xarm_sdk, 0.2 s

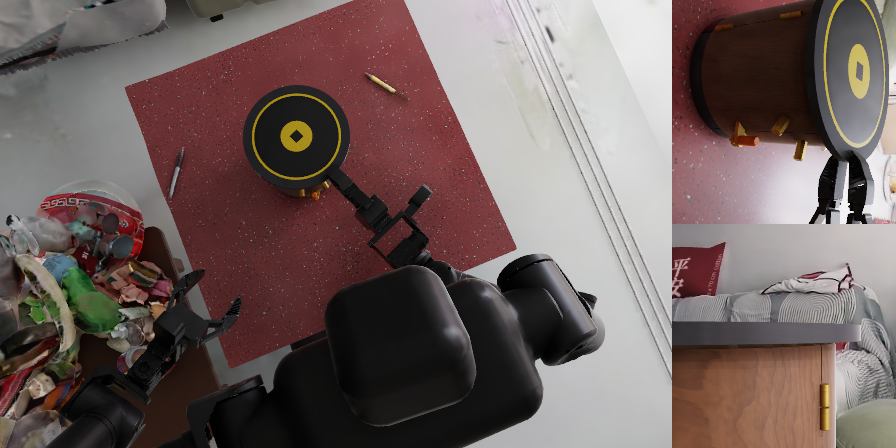R 385 -53 211, 93 36 0, -1 0 -100, 11. L 252 246 240, 48 -74 -47, -84 -54 0, 86. Camera 138 42 1349, 12 -5 -99, -38 -92 0
right.set_servo_cartesian([384.6, -52.7, 210.5, -90.3, 0.1, -68.8])
right.set_gripper_position(100)
left.set_servo_cartesian([252.1, 246.4, 239.7, -179.8, -62.2, -57.3])
left.set_gripper_position(771)

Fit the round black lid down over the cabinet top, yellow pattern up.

right.set_servo_cartesian([384.9, -51.8, 207.6, -90.2, 0.1, -68.8])
right.set_gripper_position(0)
left.set_servo_cartesian([251.9, 246.5, 239.6, -179.9, -62.2, -57.2])
left.set_gripper_position(770)
